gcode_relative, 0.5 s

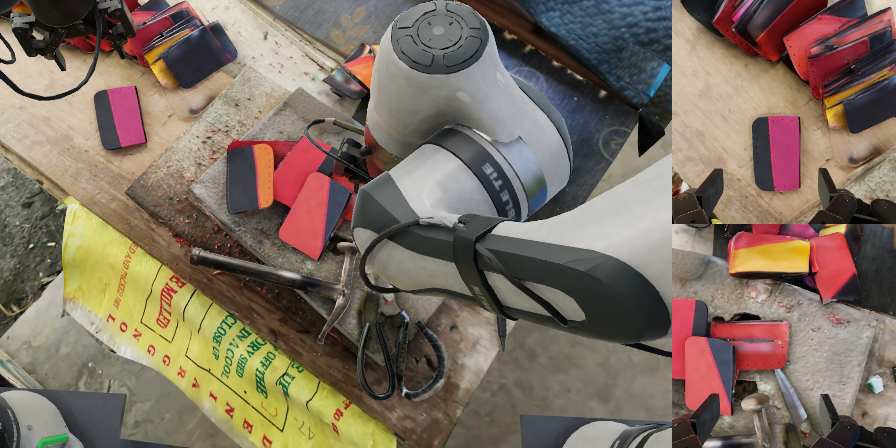R 316 -78 172, 8 -2 -100, -31 -95 -1, 84. L 528 350 126, 0 0 -100, 30 -95 0, 81. Camera -1 1 876, 37 -2 -93, 5 -100 4

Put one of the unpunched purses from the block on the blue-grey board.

T1 G91 G1 X-2.2 Y25.5 Z-24.6 A0.3 B1.9 C-1.8 S84.2
T2 G91 G1 X0.0 Y0.0 Z0.0 A0.0 B0.0 C0.0 S81.5
